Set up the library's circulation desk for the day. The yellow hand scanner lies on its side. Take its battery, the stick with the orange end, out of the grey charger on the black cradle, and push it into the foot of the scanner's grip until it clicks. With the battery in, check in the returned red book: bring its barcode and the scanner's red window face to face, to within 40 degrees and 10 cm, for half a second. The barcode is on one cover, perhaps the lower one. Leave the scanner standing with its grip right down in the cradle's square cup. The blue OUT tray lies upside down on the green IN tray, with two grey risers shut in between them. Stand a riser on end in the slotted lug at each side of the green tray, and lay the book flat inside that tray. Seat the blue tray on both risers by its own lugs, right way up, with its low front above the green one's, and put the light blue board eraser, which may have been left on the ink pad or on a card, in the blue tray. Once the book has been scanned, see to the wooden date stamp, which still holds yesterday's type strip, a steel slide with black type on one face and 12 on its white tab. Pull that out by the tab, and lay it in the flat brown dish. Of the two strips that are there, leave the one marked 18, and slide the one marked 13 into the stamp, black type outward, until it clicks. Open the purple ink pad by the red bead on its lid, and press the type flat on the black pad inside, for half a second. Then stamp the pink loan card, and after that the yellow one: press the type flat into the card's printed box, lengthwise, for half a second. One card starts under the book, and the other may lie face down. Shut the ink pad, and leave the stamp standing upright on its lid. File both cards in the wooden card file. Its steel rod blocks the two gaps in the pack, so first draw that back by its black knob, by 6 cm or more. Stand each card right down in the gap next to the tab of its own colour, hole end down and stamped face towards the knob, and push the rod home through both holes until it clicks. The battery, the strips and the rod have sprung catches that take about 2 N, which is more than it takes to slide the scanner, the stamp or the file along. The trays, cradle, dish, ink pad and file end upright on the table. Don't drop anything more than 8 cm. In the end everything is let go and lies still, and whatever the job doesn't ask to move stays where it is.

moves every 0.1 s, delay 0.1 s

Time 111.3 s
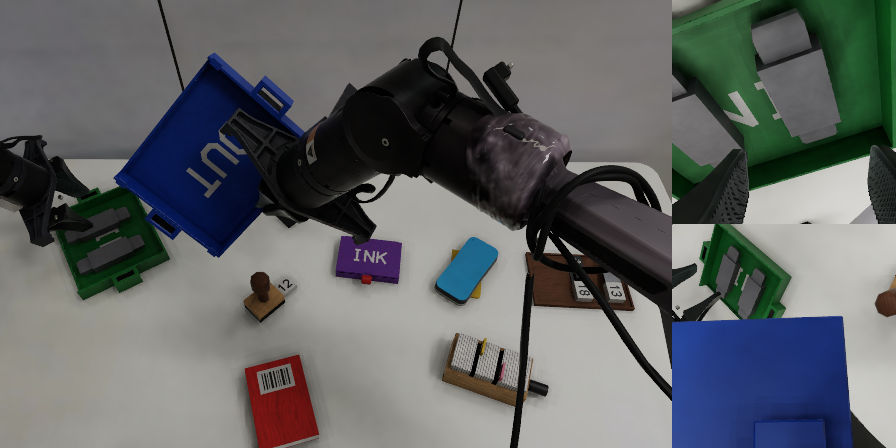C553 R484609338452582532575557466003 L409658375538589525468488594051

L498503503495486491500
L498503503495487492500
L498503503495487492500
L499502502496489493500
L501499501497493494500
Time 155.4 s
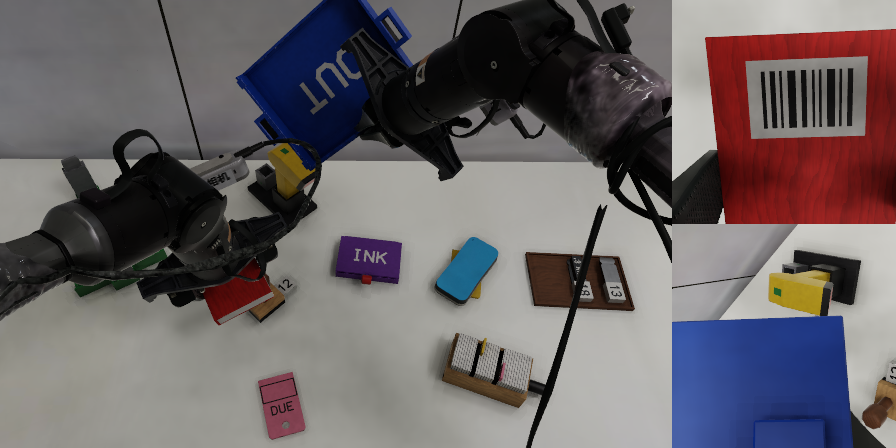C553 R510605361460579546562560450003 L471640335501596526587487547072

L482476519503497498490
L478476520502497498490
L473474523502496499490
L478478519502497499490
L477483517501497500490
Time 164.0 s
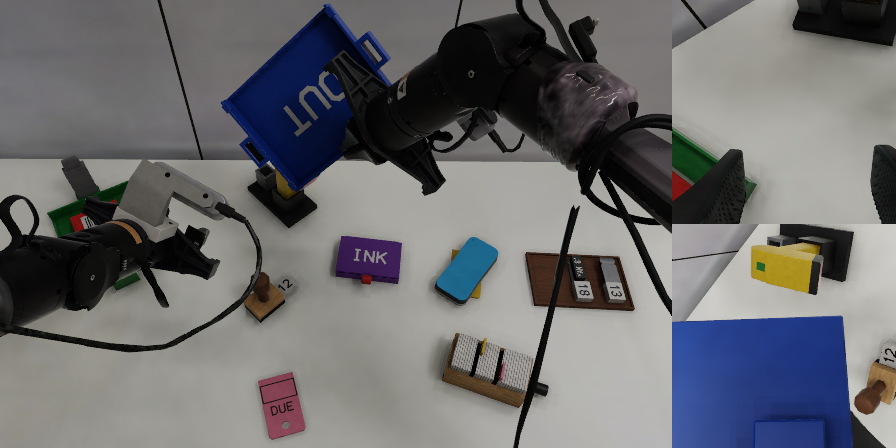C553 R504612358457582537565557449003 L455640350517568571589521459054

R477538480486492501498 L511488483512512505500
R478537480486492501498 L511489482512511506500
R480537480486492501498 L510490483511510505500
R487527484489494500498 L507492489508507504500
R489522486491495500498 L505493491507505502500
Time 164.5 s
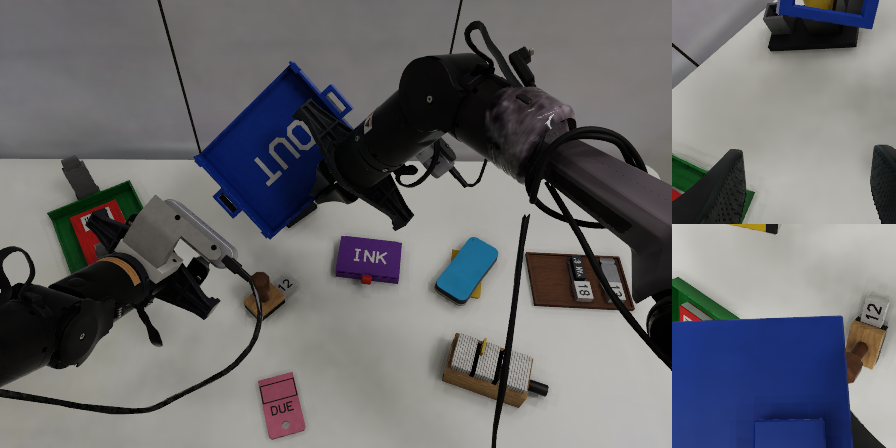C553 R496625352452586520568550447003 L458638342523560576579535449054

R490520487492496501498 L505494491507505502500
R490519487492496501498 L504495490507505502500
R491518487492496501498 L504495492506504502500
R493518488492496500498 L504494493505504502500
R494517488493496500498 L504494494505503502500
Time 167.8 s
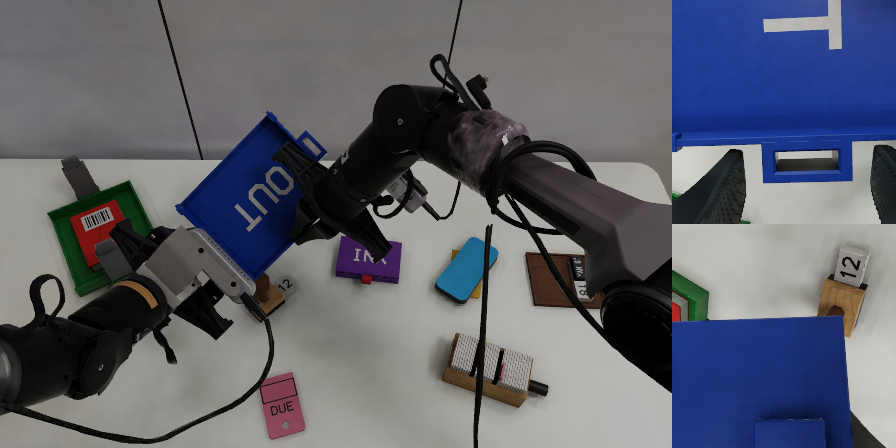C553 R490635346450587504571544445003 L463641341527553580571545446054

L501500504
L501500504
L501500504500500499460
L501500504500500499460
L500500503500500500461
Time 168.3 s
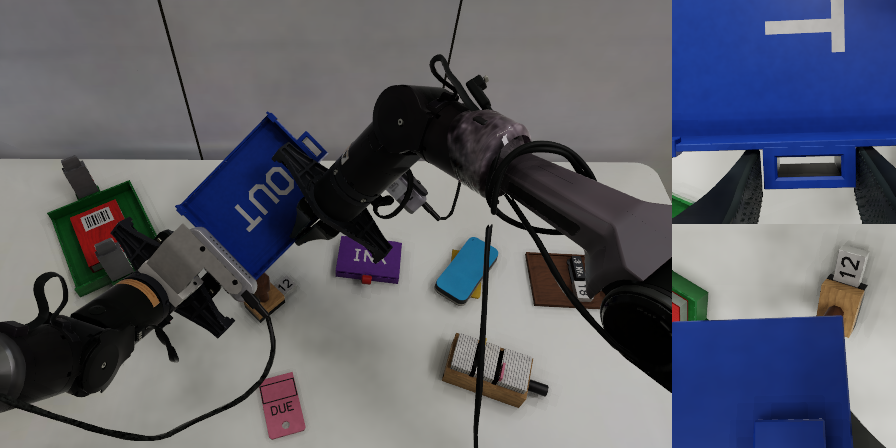C553 R490635346450587504571543445003 L464641342527553580572544446037

L500500502500500500465
L500500502500500500465
L500499501500500500465
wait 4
R499499500500499501523
R499499499500499501523
R500500500500499500515
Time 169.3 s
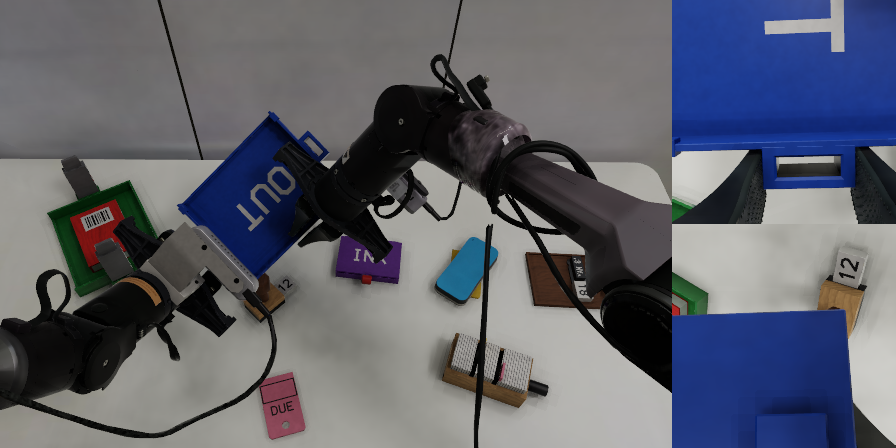C553 R490635345450586504571544444016 L464642342528554580571544446036

R502500502
R503500503
R503500502
R503501502
R511489501
R519477499
R526466499
R520472500
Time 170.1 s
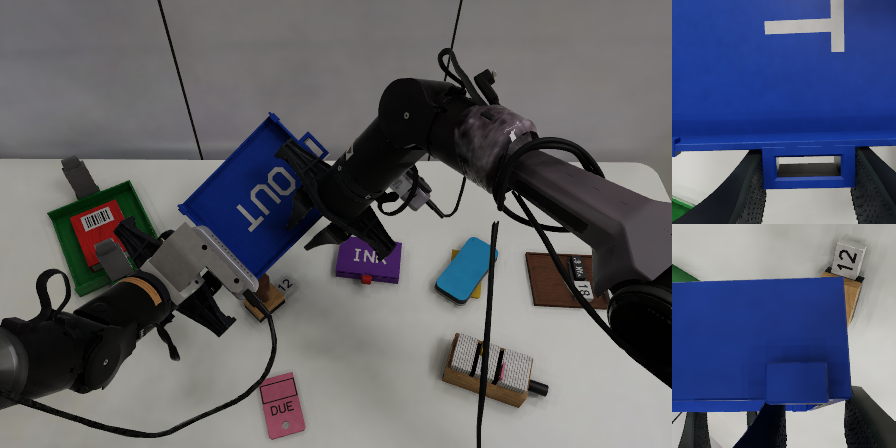C553 R492632345450586503571543445024 L464642342527554579571544445036

R511483501
R505494501 L499486508502497495490
R503498501 L498473515503493490490
R502498501 L498469517503492488490
R502498501 L497464519503492486490
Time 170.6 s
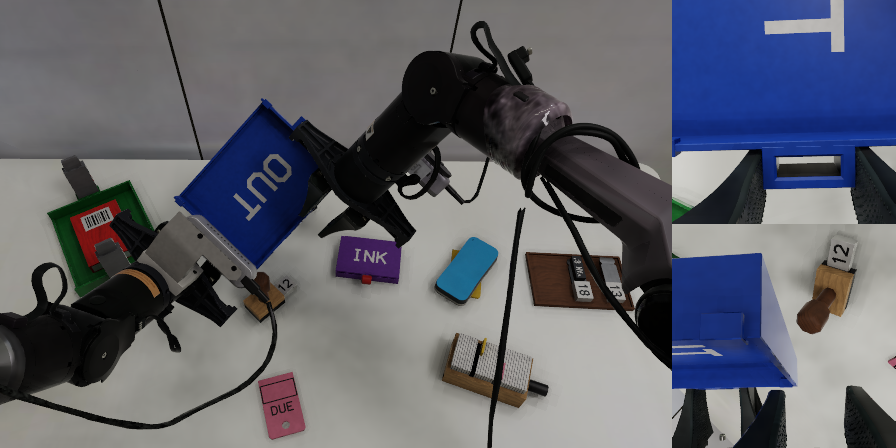C553 R495626344449586503571544445024 L464638345528551582575541449036

R502498501 L495463519502491485490
R502498501 L495470515501492488490
R501499501 L495469515500492487490
L493467517499491485490
L494474513499493487490
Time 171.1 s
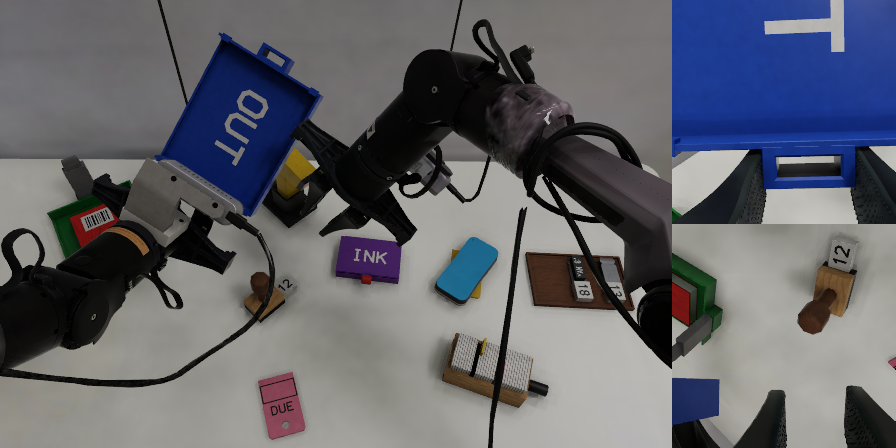C553 R496626345449586503571544445024 L463625353526543586587527460036

L492471515499492487490
L492469517499492486490
L489465519498490483490
L487464520497488481490
L485468519496488481490
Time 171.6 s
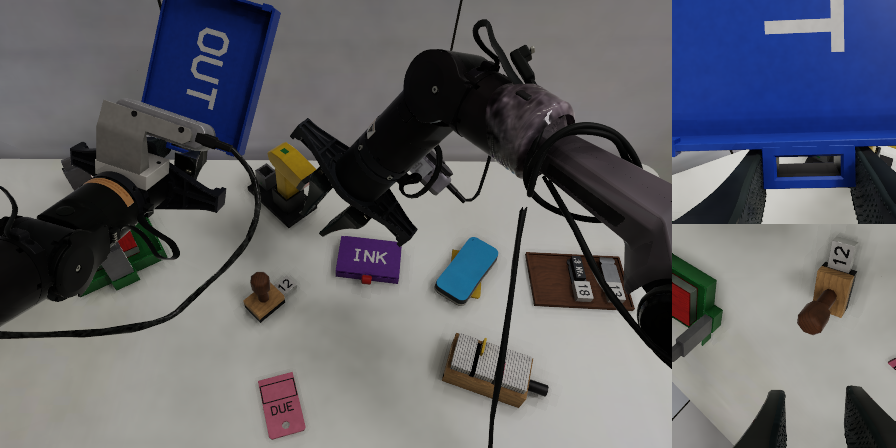C553 R496626345449586503571544445024 L460612360524539589596507472036

L484472518495488482490
L482478517493487482490
L482483517492488483490
R490501511499502505500 L483491514491488485490
R479502521498503510500 L484496512490489486490
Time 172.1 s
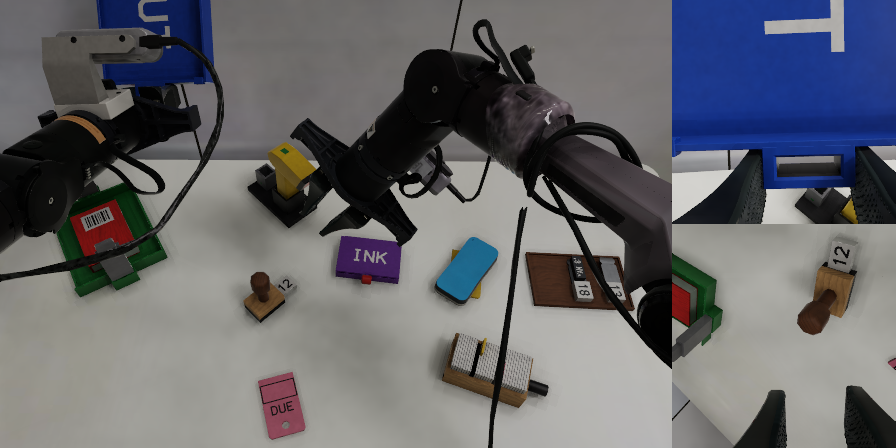C553 R496626345449586503571544445024 L454600368517539590598481490036

R475504526497503512500 L486499509491490489490
R471507529495503514500 L485502508490490491490
R469508531496503516500 L482504508490489492490
R474506526496502514500 L484505506491491493490
R475508527496502516500 L481508504489489493490
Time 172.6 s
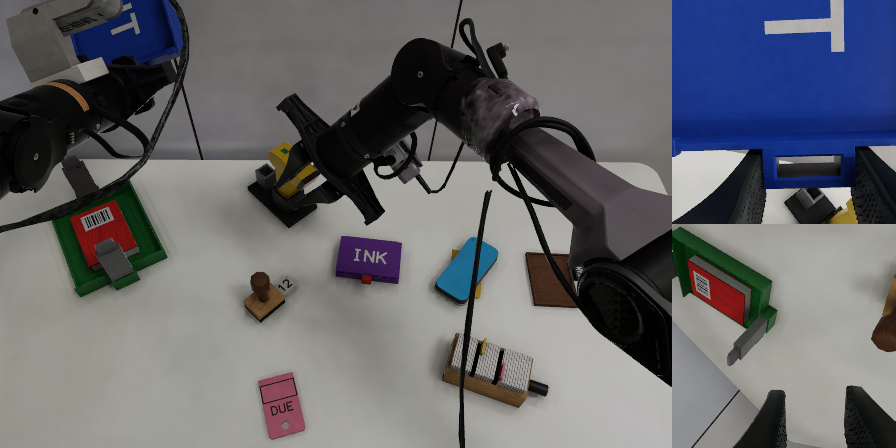C553 R486627356436577503561553440024 L448599372511548587593464508036

R474508530496502518500 L479510503487488494490
R481507522497502514500 L484509502490490495490
R489505511498501508500 L482516498487490498490
R494502503499500504500 L480523495485490499490
R495499502 L478532489481489501490
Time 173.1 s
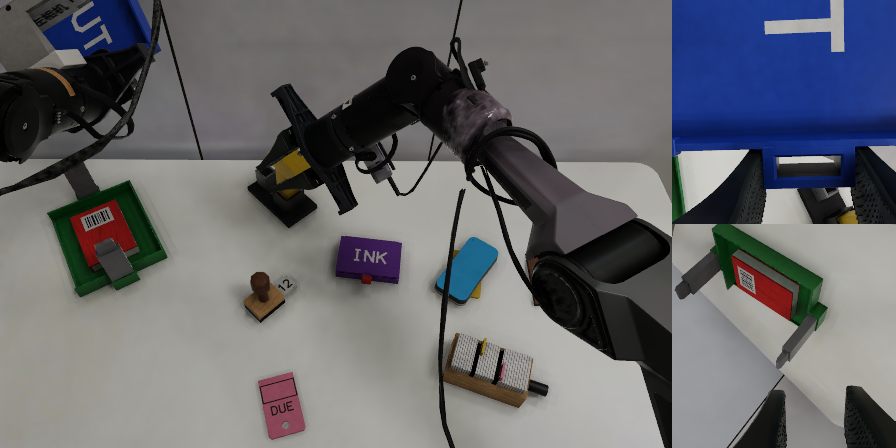C553 R480630364425566502550559437024 L441602374502559580587459528036

R496500501 L479538484479490502490
R497502501 L484530486483493503490
R497503501 L486530484484496504490
R498502501 L487532481484497506490
L489530482485498506490
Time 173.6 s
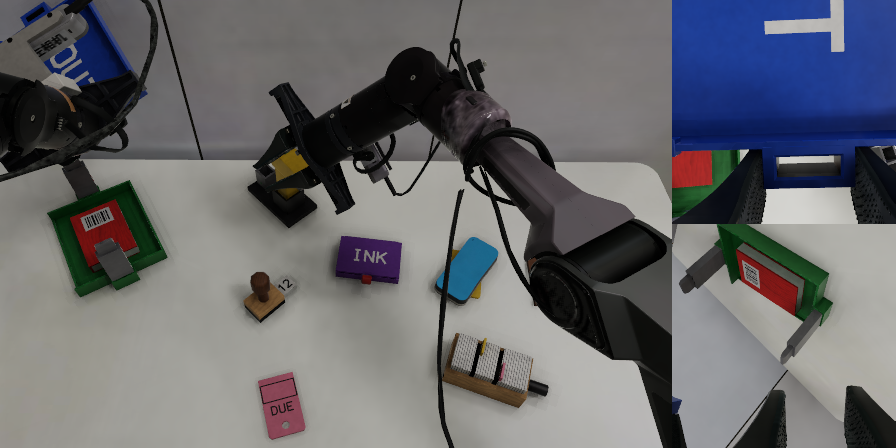C553 R479630364424565502549560437024 L434614369494576565582468546036

L489535477483499506490
L489539473481499507490
L490537473482500506490
L490536472481501507490
L491533473482502507490
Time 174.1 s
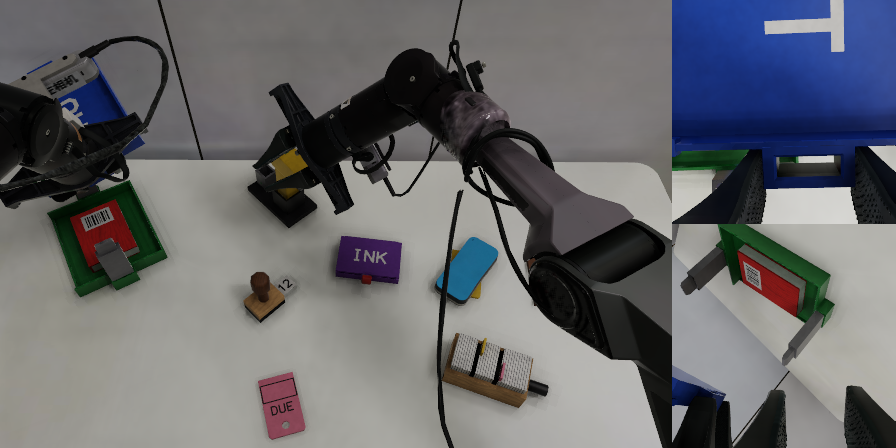C553 R479630365424565502549560437024 L431626361488587548582482554036

L493530475484502506490
L493526477486502506490
L495523482489502505490
L496520486491503504490
L497517489493503503490
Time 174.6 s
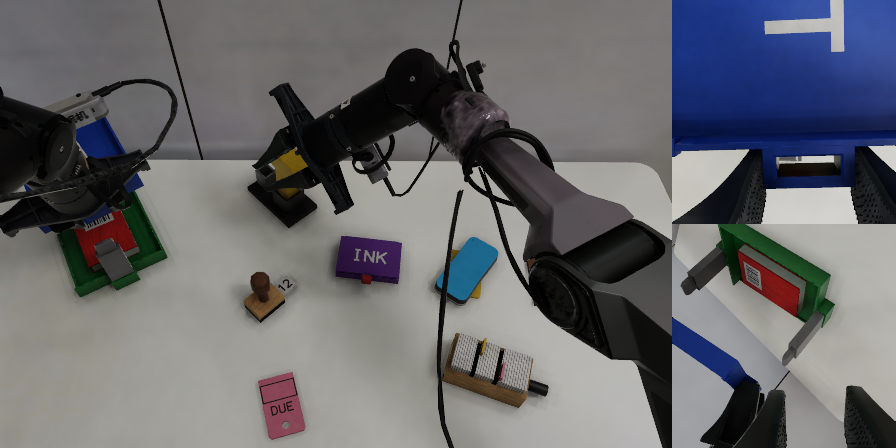C553 R479630365424565502549560437024 L429636354484592534583494555036

L498515490494503503490
L498514491495502503490
L498514492496502503490
L498513493496502502490
L499512494496502502490
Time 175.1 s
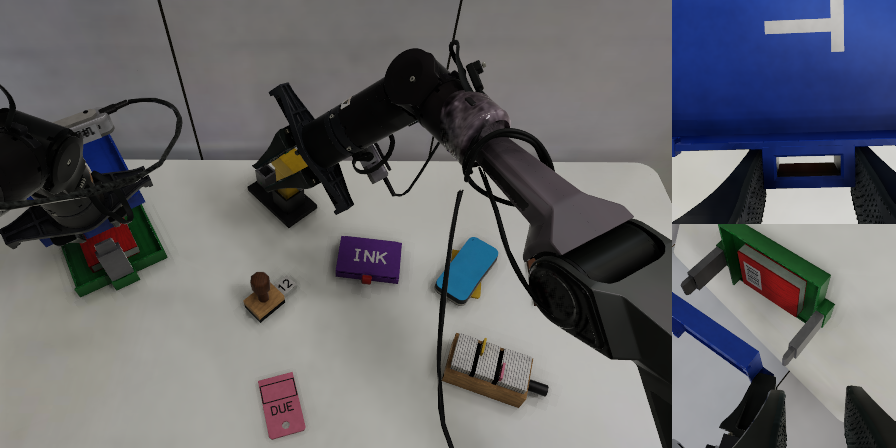C553 R479630365424565502549560437024 L428640352482594531584498554036

L499509495496502502490
L499507495497502502490
L499505495497502502490
L499504495497501502490
L499504495497501501490
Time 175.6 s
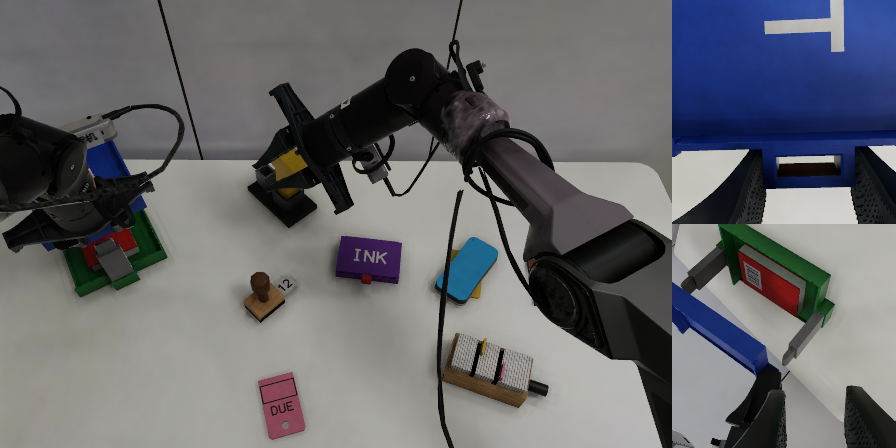C553 R479630365424565502549560437024 L428642352482594530584499554036

L499504495497501501490
L500504495497501501490
L500503496
L500503496
L500501498
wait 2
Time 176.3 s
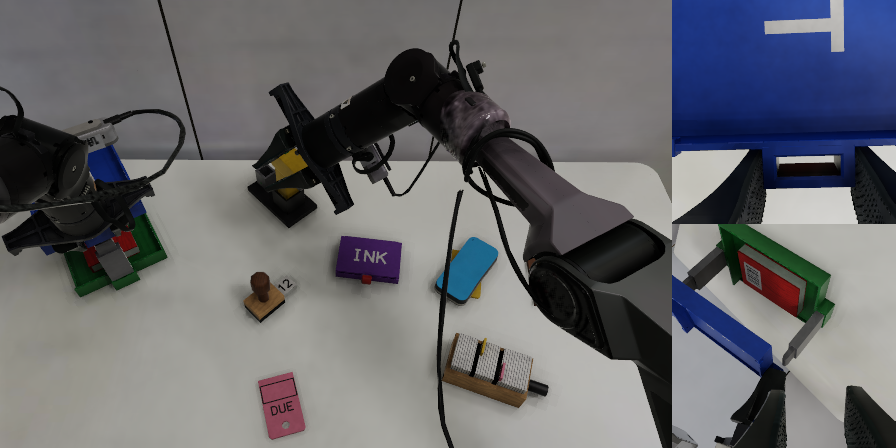C553 R479630365424565502549560437024 L428643350482594527584501554036

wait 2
L499503501
L498505502
L498505502
L498505502
L498505502
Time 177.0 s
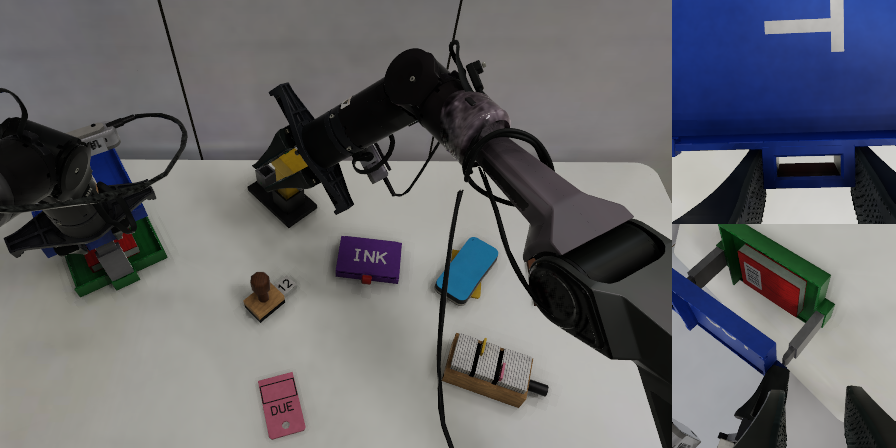C553 R479630365424565502549560437024 L428644350482595526584502554036

L498504502
L498502503
L498501503
L498500502
L498500502
L498500502
L498500502
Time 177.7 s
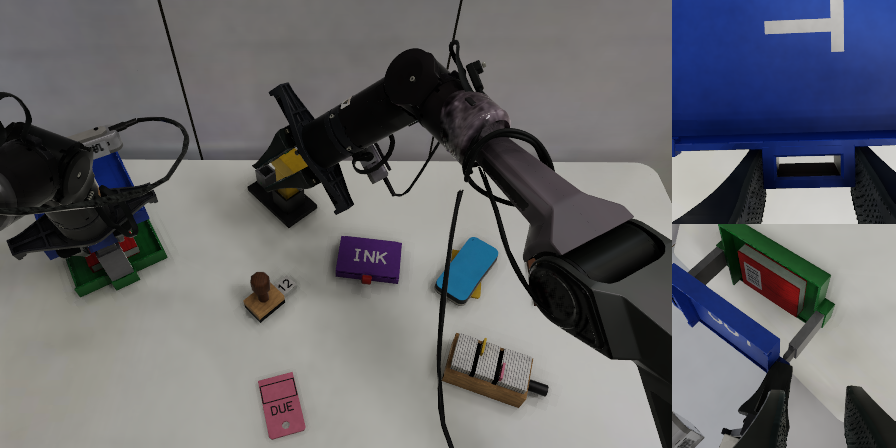C553 R479630365424565502549560437024 L428645350482595527585501553036

L498500501
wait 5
L500501500
L500501501
L500502501
L500503500
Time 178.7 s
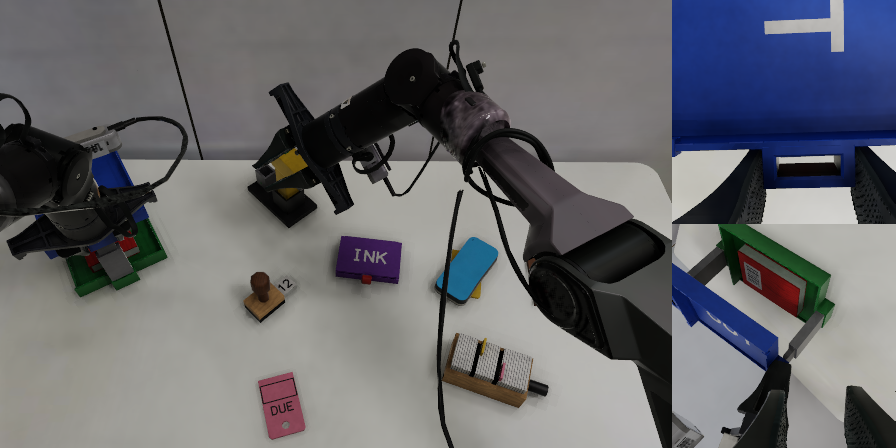C553 R479630365424565502549560437024 L428645351482594528585501553036

L500504500
L500505500
L500506500
L500507500
L500508500
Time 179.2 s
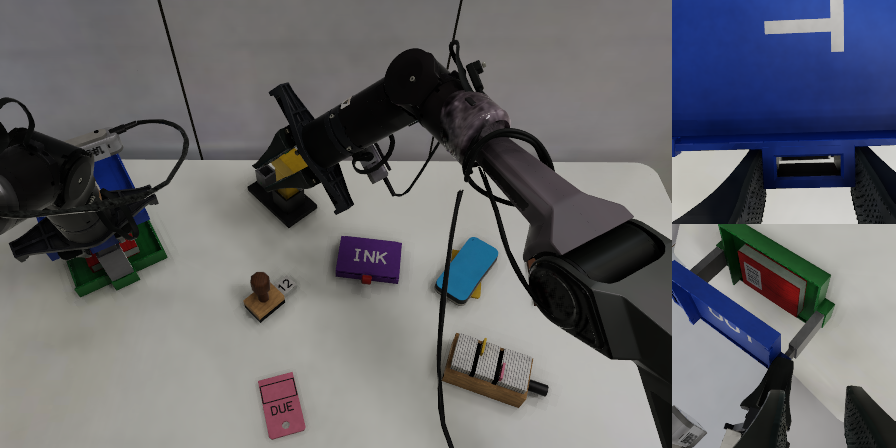C553 R479630365424565502549560437024 L428647351482594528585501553036

L500509500
L500507500
L500507500
L500508500
L500506500
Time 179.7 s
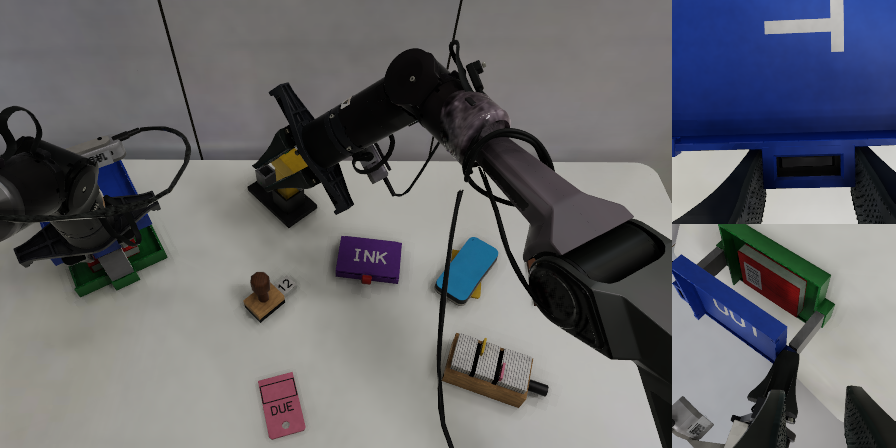C553 R479630365424565502549560437024 L428650351482594528585501553036

L500504500
L500503500
L500503499
L500503499
L500503499
L500503499
L500502499
L500502499
L500502499
L500502499
L500502499
L500500500
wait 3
R512499510500503500500 L500500500500500500515
R524498519500506500500 L500500500500500500515
R533497527501508500500 L500500500500500500513
